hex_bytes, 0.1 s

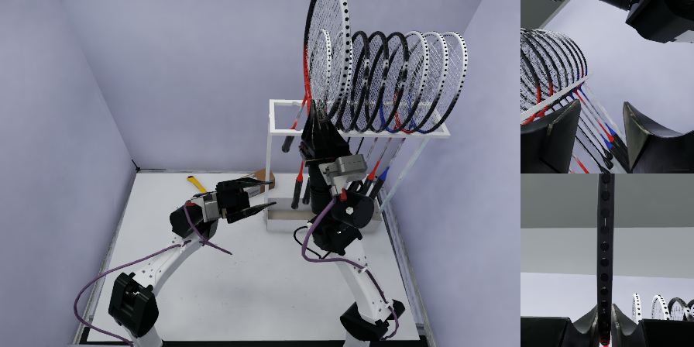R 110 360 444, -12 -85 51, 99 -6 13, 7. L 29 595 410, 80 -55 -21, 20 59 -78, 44. Camera 1129, 1 78 62, 100 -2 0

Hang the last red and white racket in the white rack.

7497F77E67C27947DFFFF8008008008008008008A2
